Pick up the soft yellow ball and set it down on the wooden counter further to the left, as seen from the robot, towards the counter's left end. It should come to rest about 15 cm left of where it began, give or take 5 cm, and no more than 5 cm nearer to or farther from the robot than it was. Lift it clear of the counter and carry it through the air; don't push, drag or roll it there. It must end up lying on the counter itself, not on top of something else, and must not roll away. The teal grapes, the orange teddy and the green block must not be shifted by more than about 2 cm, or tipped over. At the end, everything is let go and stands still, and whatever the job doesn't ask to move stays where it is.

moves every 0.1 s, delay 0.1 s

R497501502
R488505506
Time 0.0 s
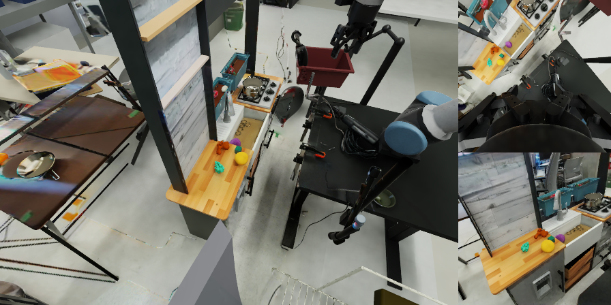C551 R596599435498600500592502540085

R474511511
R459520516
R446529518
R435540517
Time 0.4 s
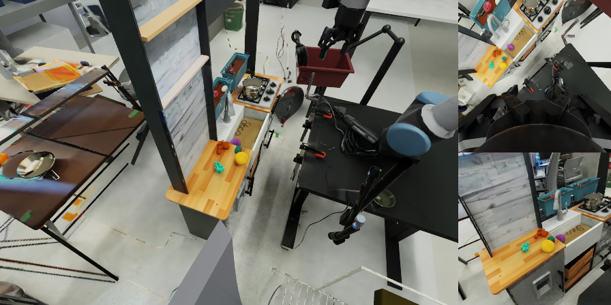C551 R583605440498600500592502540085

R427550513
R420562507499500499500
R417574498
R417586488
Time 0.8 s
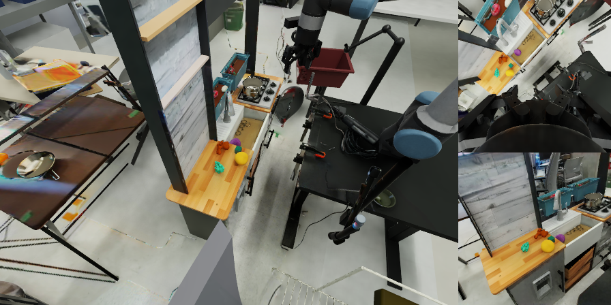C551 R555626444498600500592502540085

R422595478
R429600469500500498500
R439603461
R450602456
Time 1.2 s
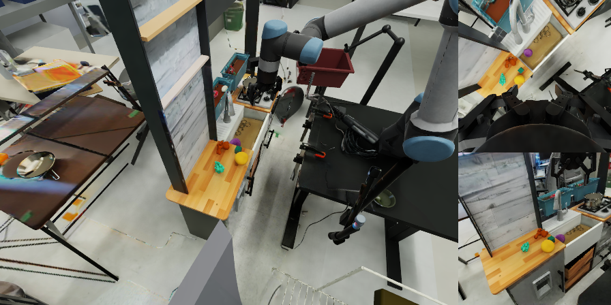C551 R527661434499600500592501540085

R463597454
R473587456
R483574462
R490556470
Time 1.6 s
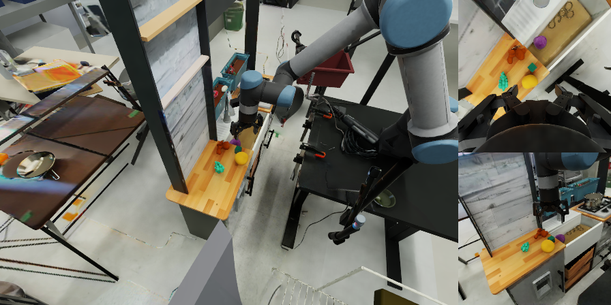C551 R515693419499600500592501540085

R496535481
R499516491
R501505497
R501501499
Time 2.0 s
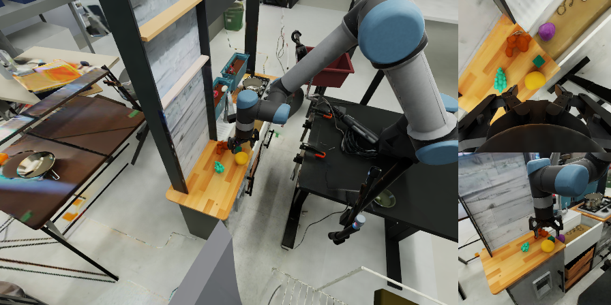C551 R514702414499600500592501540085

R501501499
R501501499
R501501499
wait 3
R501507500
R500513501
R500517501
R499515501
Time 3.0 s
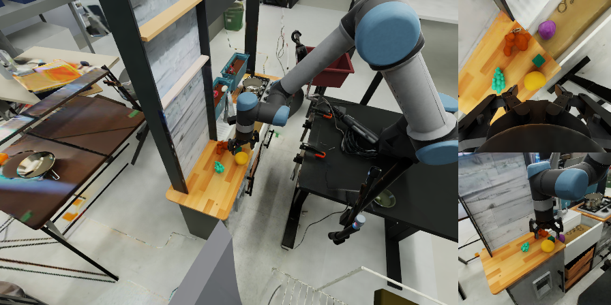C551 R514706414500600500592500540085

R498514501
R498512502
R498508502
R499507501
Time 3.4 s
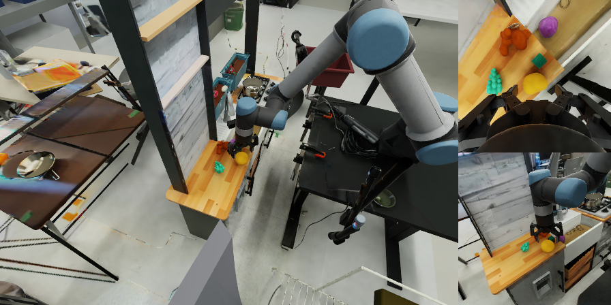C551 R514710414500600500592500540085

R498507501
R499508501
R498507501
R499507501
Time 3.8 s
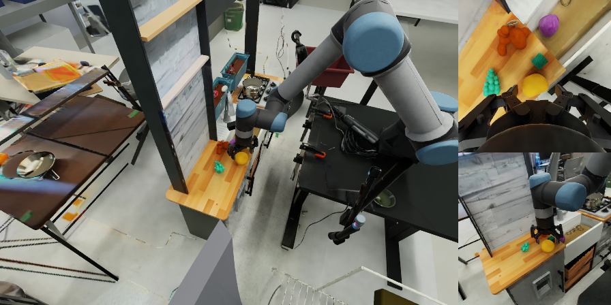C551 R514713414500600500592500540085

R499507501
R499506501
R499505501
R499504501
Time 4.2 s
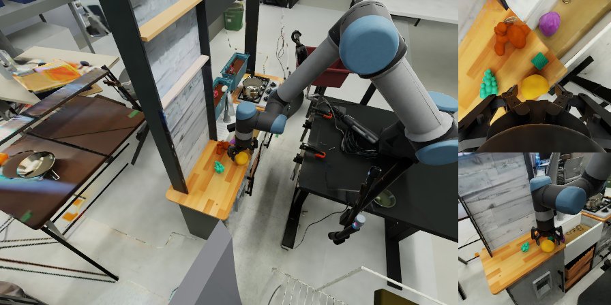C551 R514715414500600500592500540085

R499503501
R498503501
R498503501
R498503501
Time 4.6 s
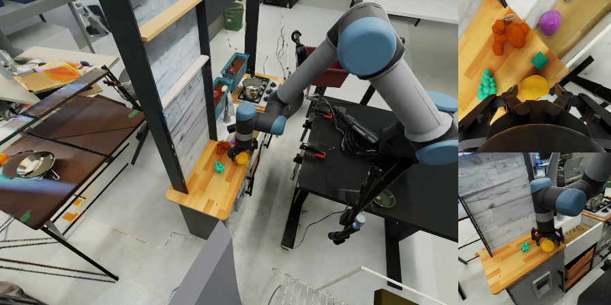C551 R514717414500600500592500540085

R499502501
R499502501
R499502501
R499503501
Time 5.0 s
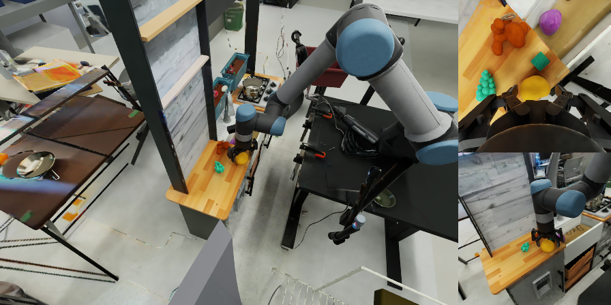C551 R514718414500600500592500540085

R499502501
R499502501
R499502501
R499503501
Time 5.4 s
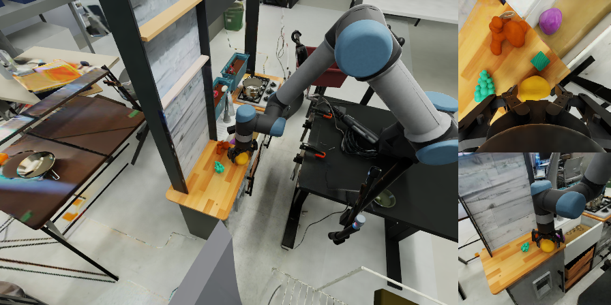C551 R514719414500600500592500540085

R498503501
R498502501
hold
hold
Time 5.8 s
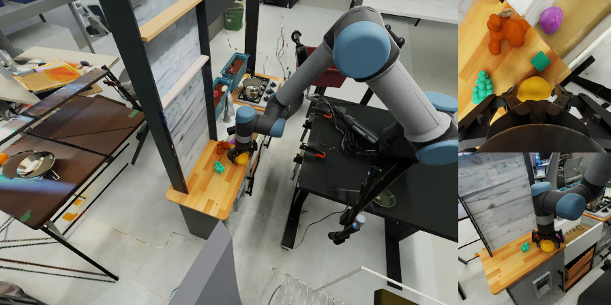C551 R514720414500600500592500540085

hold
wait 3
R500500501500500500460
R500500501500500500460
R500500500500500500460
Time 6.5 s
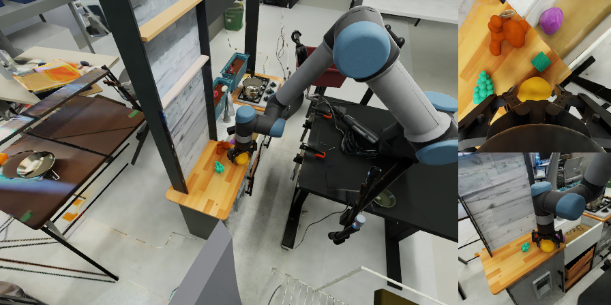C551 R514720414500600500592500540068

R500500500500500500460
R500500500500500500460
R500500500500500500460
R500500500500500500460
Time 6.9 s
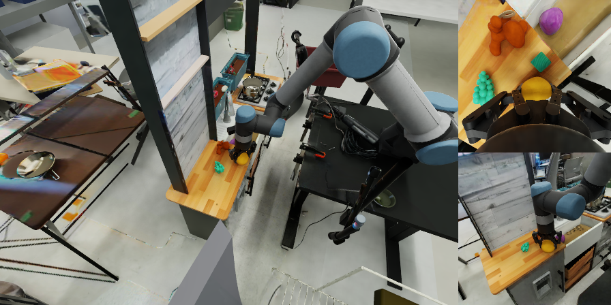C551 R514720414500600500592500540055

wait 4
R500494500
R500488499
R500483499
R500482499
R499482499
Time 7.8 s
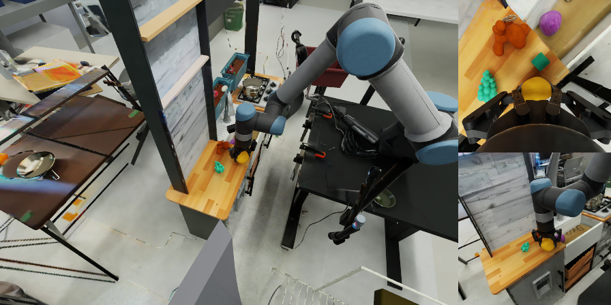C551 R514715414500600500592500540055

R499482497
R498482495
R498482493
R497482493
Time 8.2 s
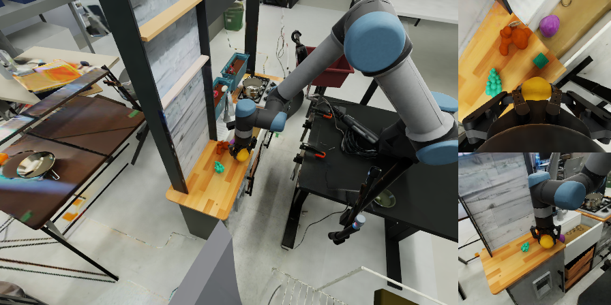C551 R513710413500600500592500540055

R497483494
R498488497
R499493498
R499496499
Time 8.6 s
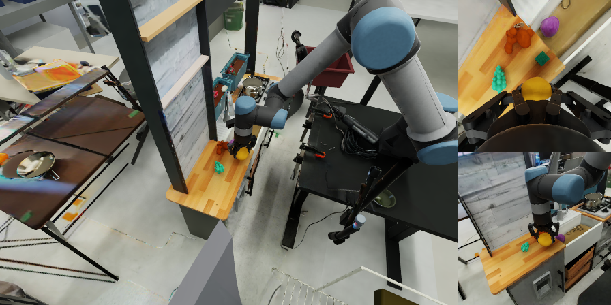C551 R513707412500600500592500540055

R499497499
R500498500
hold
hold
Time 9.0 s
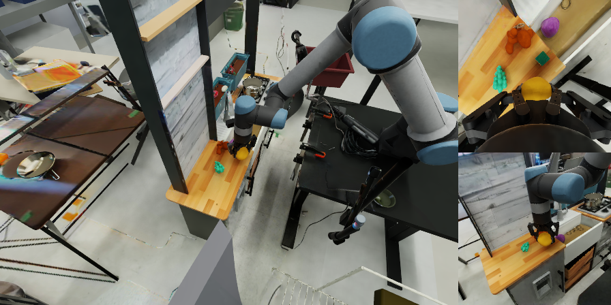C551 R513706412500600500592500540055

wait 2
R489500482
R468500440
R453501400
R460502402
R481503446
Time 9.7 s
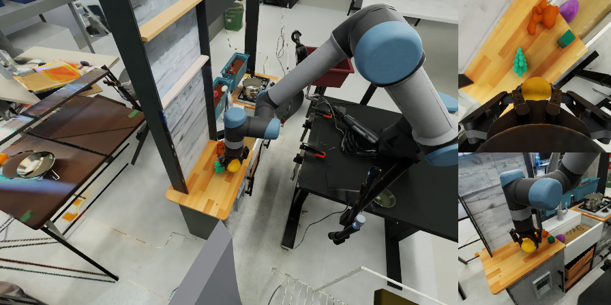C551 R499705384499600500592501540055

R497503485
R502503500
R501503500
R501503500
R501502500
R501502500
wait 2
R500506500
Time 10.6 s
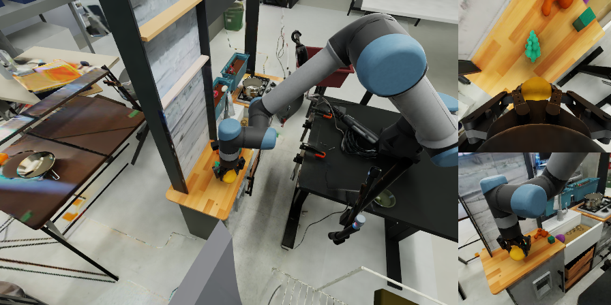C551 R498706380500600500592500540055

R500511500
R500513500
R499512500
R499511500
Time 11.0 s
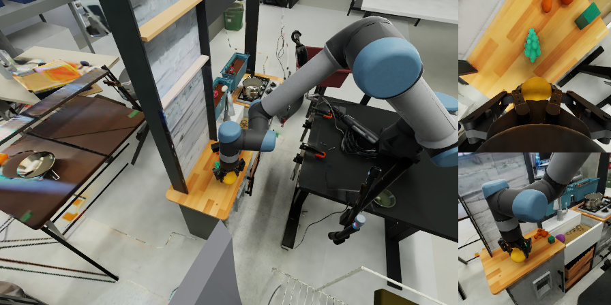C551 R498709380500600500592500540055

R499510500
R500507500
R499506500
R499506500
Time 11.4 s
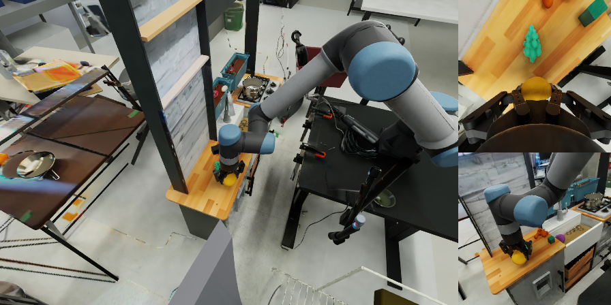C551 R498712380500600500592500540055

R499507500
R500507500
R499506500
R499505500
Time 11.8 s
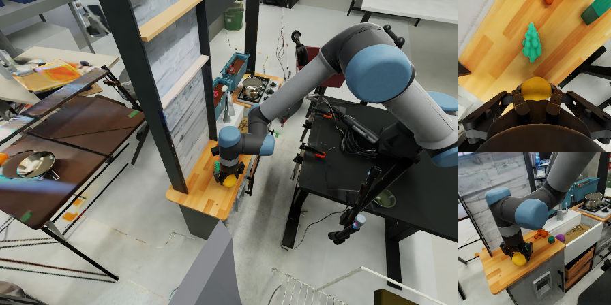C551 R498715380500600500592500540055

R500504500
R500504500
R500504500
R500504500
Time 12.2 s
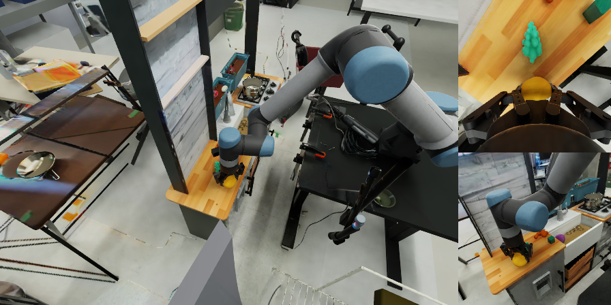C551 R498716380500600500592500540055

R500504500
R500504500
R499503500
R499503500
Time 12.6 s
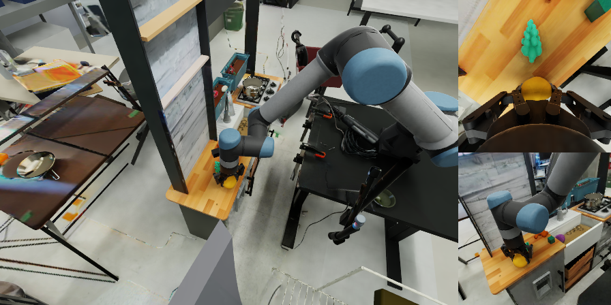C551 R498717380500600500592500540054

R499503500
R500503500
R499503500
R499503500
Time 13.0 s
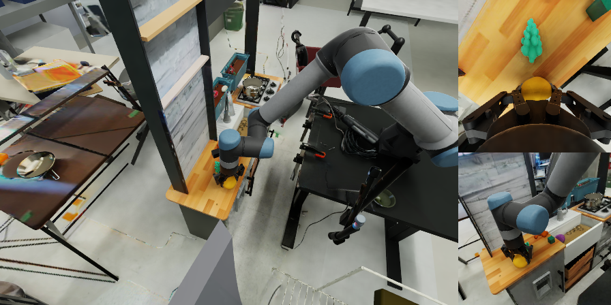C551 R498718380500600500592500540054

R500504500
R500502500
hold
hold
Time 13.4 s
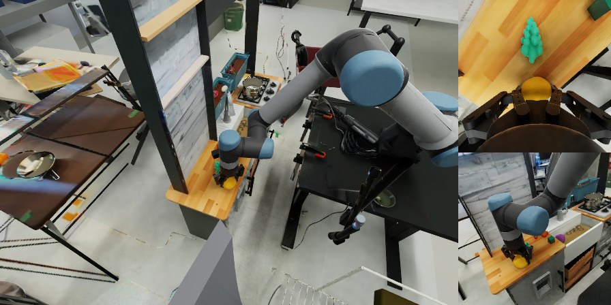C551 R498719380500600500592500540054

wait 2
R500501500500500500531
R500500500500500500531
R500500500500500500531
R499499500500500500523
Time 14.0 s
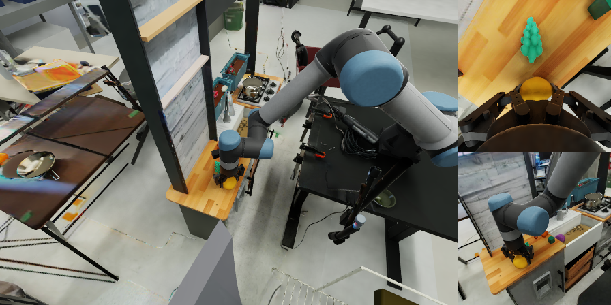C551 R498719380500600500592500540075

R499493500500500500510
R500487500
R500483500
R500482500
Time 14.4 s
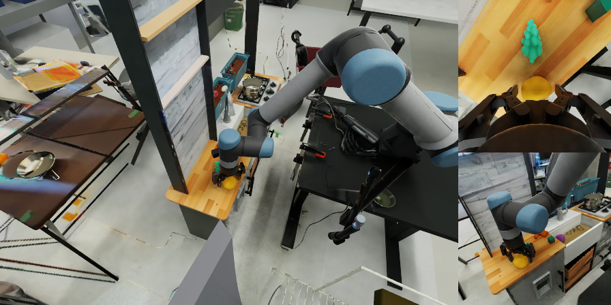C551 R498716380500600500592500540085

R500481500
R500481500
R500483500
R500483500
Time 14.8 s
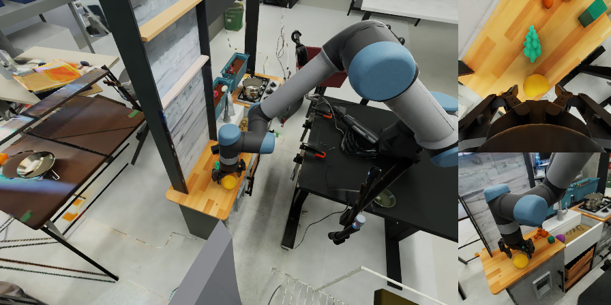C551 R498711380500600500592500540085

R500482500
R500480500
R500481500
R500481500
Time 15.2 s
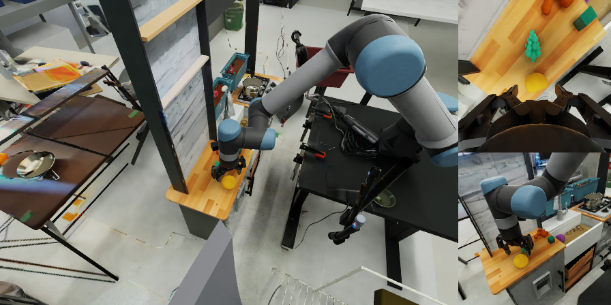C551 R498705380500600500592500540085

R500481500
R500482500
R500488500
R500494500
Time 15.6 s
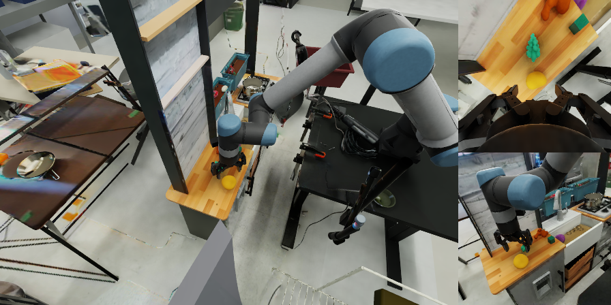C551 R498700380500600500592500540085

R500497500
R500497500
R500498500
hold
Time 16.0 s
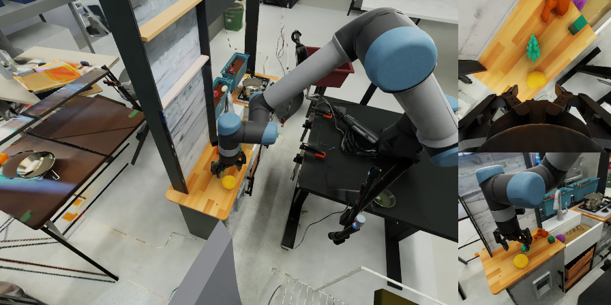C551 R498699380500600500592500540085

hold
hold
hold
hold
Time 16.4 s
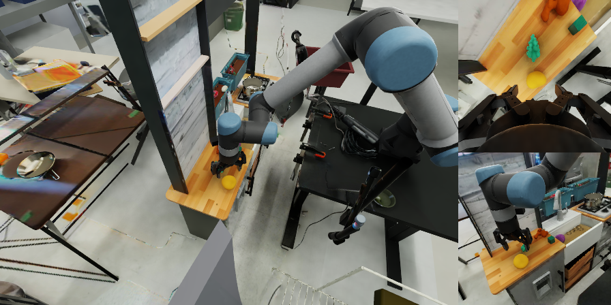C551 R498699380500600500592500540085

hold
hold
hold
hold
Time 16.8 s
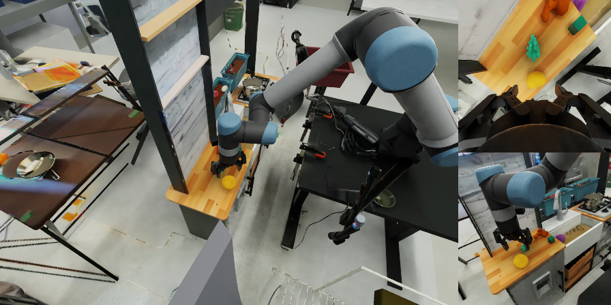C551 R498699380500600500592500540085

hold
hold
hold
hold
